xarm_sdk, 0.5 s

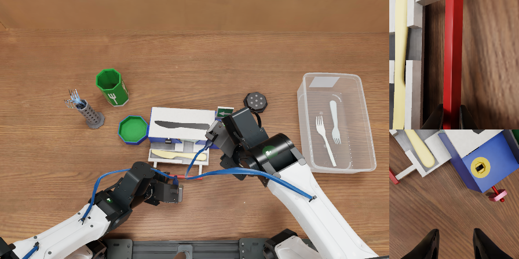R 242 -129 172, 28 11 -96, 78 -60 16, 30. L 212 63 33, 47 -45 -76, -84 6 -55, 14. Camera 53 -32 861, 35 1 -94, -1 -100 -1
right.set_servo_cartesian([242.2, -128.8, 171.6, 170.5, -14.3, 55.0])
right.set_gripper_position(271)
left.set_servo_cartesian([212.3, 62.7, 32.9, -144.4, -20.2, -108.2])
left.set_gripper_position(125)

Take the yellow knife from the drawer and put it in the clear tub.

right.set_servo_cartesian([259.4, -75.6, 157.7, 168.9, -8.0, 69.0])
right.set_gripper_position(274)
left.set_servo_cartesian([210.5, 63.3, 31.9, -145.1, -21.0, -107.9])
left.set_gripper_position(71)
